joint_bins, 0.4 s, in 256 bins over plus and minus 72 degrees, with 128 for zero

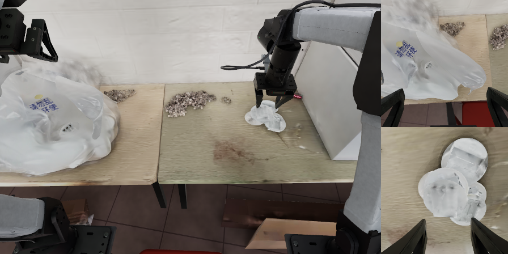R joints 15 120 98 -69 0 18, 384 -196 82, -1 0 -100, -4 -100 0, 53. L joints 13 77 97 -84 6 10, 274 347 311, 46 0 -89, 2 -100 1, 98. Camera -86 5 552, 62 4 -78, 4 -100 -2

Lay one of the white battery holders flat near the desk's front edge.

129 132 130 128 130 130 135 128 128 128 128 128 128 255
